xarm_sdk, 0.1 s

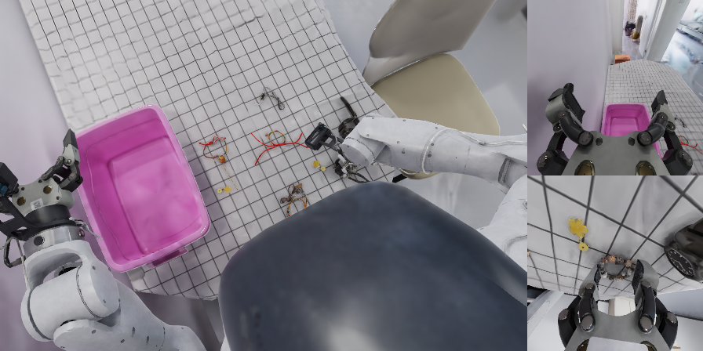R 289 -277 11, -1 1 -100, 44 -90 -1, 58. L 472 289 490, 99 0 -12, 0 -100 0, 121. Camera 186 25 1043, 16 -8 -98, -43 -90 0
right.set_servo_cartesian([288.7, -277.5, 11.2, -179.2, 0.1, 26.3])
right.set_gripper_position(409)
left.set_servo_cartesian([472.1, 288.6, 490.4, -180.0, -83.0, 0.0])
left.set_gripper_position(850)

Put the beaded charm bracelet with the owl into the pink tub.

right.set_servo_cartesian([287.8, -273.4, 24.9, -179.2, 0.1, 26.3])
right.set_gripper_position(125)
left.set_servo_cartesian([472.1, 288.5, 490.3, -180.0, -83.0, 0.0])
